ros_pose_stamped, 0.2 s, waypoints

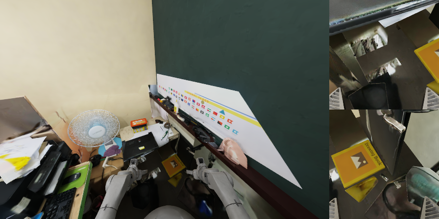R 450 -223 -24, 51 1 -86, 2 -100 0, 119. L 457 239 -21, 53 1 -85, 2 -100 0, 118. Base. Camera 51 23 820, 86 -1 -51, -2 -100 -1
right_pose: {position: {x: 0.4504, y: -0.2234, z: -0.0242}, orientation: {x: -0.965, y: -0.008, z: -0.262, w: 0.004}}
right_gripper: {position: 0.1190}
left_pose: {position: {x: 0.4575, y: 0.2395, z: -0.0212}, orientation: {x: -0.962, y: -0.008, z: -0.273, w: 0.001}}
left_gripper: {position: 0.1183}
base: {forward: 0.0000, left: 0.0000, turn_left: 0.000}

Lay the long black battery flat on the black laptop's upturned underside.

right_pose: {position: {x: 0.4503, y: -0.2234, z: -0.0243}, orientation: {x: -0.965, y: -0.008, z: -0.262, w: 0.004}}
right_gripper: {position: 0.1189}
left_pose: {position: {x: 0.4573, y: 0.2395, z: -0.0214}, orientation: {x: -0.962, y: -0.008, z: -0.273, w: 0.001}}
base: {forward: 0.0092, left: 0.0029, turn_left: -0.003}
